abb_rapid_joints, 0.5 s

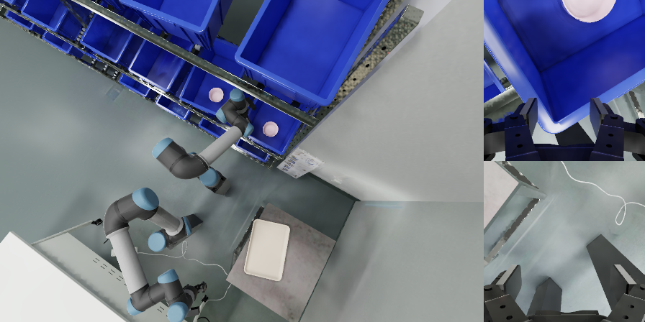R joints -204 -118 115 -90 -89 18, 335 -250 313, 4 0 -100, -67 -74 -3, 76. L joints -95 -95 114 -111 -103 15, -39 698 224, 23 1 -97, 91 -35 22, 46. Camera 256 268 1509, -11 15 -98, 79 61 0
T_ROB_R: MoveAbsJ [-204.1,-117.5,115.3,-89.9,-88.9,17.7], vmax, fine, tool0;
T_ROB_R: g_MoveTo 76.0;
T_ROB_L: MoveAbsJ [-94.8,-94.8,113.7,-110.7,-103.5,15.3], vmax, fine, tool0;
T_ROB_L: g_MoveTo 46.2;

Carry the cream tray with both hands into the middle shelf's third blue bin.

T_ROB_R: MoveAbsJ [-200.9,-105.9,113.2,-95.9,-80.0,8.4], vmax, fine, tool0;
T_ROB_R: g_MoveTo 32.0;
T_ROB_L: MoveAbsJ [-126.9,-103.6,121.3,-111.4,-103.7,-2.1], vmax, fine, tool0;
T_ROB_L: g_MoveTo 46.4;
